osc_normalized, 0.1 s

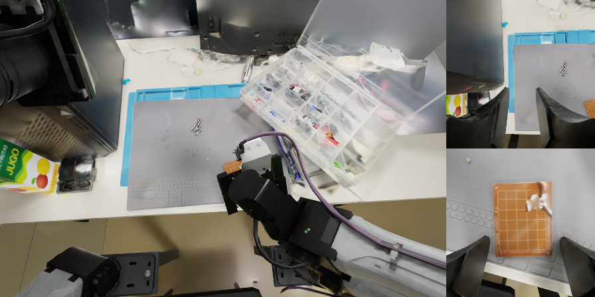R 182 -82 18, 69 20 -69, 30 -95 2, 87. L 278 181 302, 83 3 -56, 2 -100 -3, 33. Camera 56 -5 543, 39 -4 -92, -5 -100 3

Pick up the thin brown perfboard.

[0.003, -0.003, 0.003, 0.004, -0.008, -0.005, -1.00, 0.000, 0.000, 0.000, 0.000, 0.000, 0.000, 0.27]
